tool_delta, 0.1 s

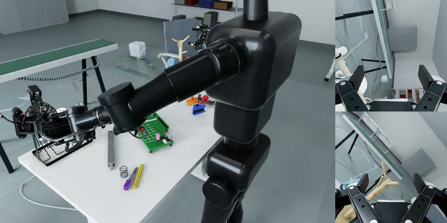R 127 390 1485, -89 2 45, 30 -72 63, 87. L -481 441 792, -63 11 77, 4 -98 17, 87. Camera 704, 0 52 86, 100 0 0

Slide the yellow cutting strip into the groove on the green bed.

L487497498502494503460
